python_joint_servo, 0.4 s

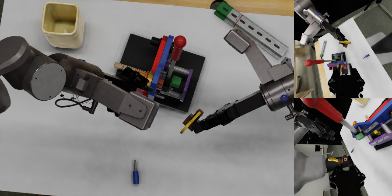R joints 41 50 -63 -82 55 62 70, 290 -99 186, -43 79 -43, 36 -29 -89, 22. L joints -42 49 58 -119 -2 28 -62, 326 21 228, 4 -59 -80, -91 32 -28, 33. Camera 149 -7 1087, 20 2 -98, 10 -99 0
right.servo_j([0.718, 0.874, -1.101, -1.436, 0.952, 1.087, 1.221])
right.gripper.move(0.022)
left.servo_j([-0.733, 0.854, 1.009, -2.078, -0.033, 0.493, -1.077])
left.gripper.move(0.033)

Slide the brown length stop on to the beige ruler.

right.servo_j([0.709, 0.814, -1.161, -1.345, 1.152, 1.096, 1.101])
right.gripper.move(0.000)
left.servo_j([-0.868, 0.748, 1.146, -2.021, 0.059, 0.378, -1.142])
left.gripper.move(0.035)
